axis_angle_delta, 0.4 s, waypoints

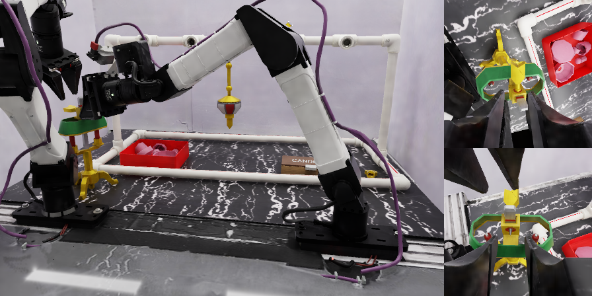R 147 297 213, 33 93 -17, 94 -33 0, 35. L 152 355 261, 37 27 -89, 91 -31 28, 32. Camera -589 -155 383, 94 15 -31, 16 -99 0

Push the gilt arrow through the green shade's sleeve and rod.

right position: -0.5 -1.0 1.1; rotation: 0.49 -0.80 -0.35 0.4; gripper: 3.5
left position: -0.1 0.0 0.0; rotation: -0.45 0.85 0.28 0.2; gripper: 3.3
